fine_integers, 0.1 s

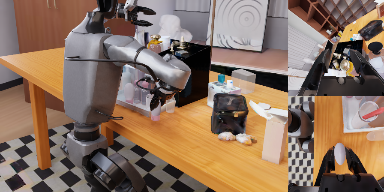R 166 -105 65, -5 47 -88, 100 5 -3, 26. L 322 105 339, 66 -73 -18, -61 -39 -69, 50. Camera -593 -972 530, 59 73 -35, 78 -63 1
16564,-10471,6471,-18896,-19719,-4350,2571,32193,10549,33948,16485,-17183,19933,4963

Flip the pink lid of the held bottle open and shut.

16825,-10591,5872,-19038,-19684,-4405,1246,32651,11185,33727,16893,-17028,20066,4968
